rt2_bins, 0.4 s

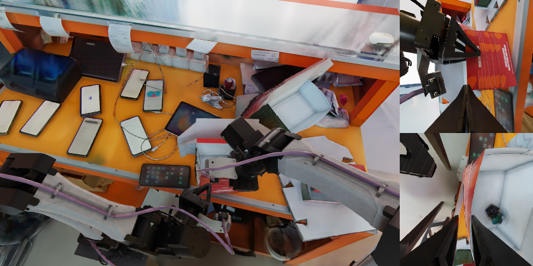R 209 11 145, 8 25 -96, 96 24 14, 22. L 154 75 176, 92 -29 -26, -26 2 -96, 0. Camera -97 37 812, 54 12 -83, 22 -97 0

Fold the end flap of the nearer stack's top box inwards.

0 126 126 158 132 118 131 219 133 126 132 128 128 128 255
